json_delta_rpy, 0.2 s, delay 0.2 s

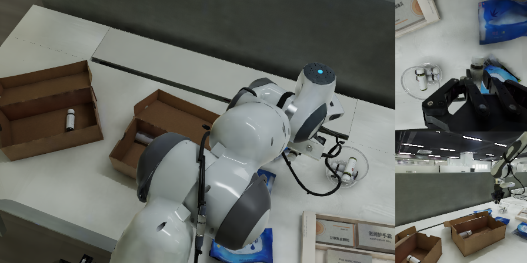R 643 -216 140, 0 -4 -100, 17 99 -4, 24. Camera -11 -160 1253, 47 17 -86, 34 -94 0

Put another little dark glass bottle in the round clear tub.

{"arm": {"position": {"x": 3.9, "y": -23.1, "z": -6.7}, "rotation": {"roll": -0.1, "pitch": 0.0, "yaw": 0.2}, "grip": 0.00}}
